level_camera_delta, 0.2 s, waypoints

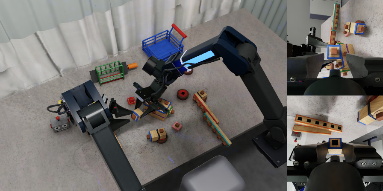R -21 914 586, -58 65 -50, 71 8 -70, 31. L -61 903 563, 91 33 24, -28 94 -19, 45. Camera 1037, 0 81 59, 100 1 0

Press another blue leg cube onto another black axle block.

R500500500500500500469 L508501505501499501501
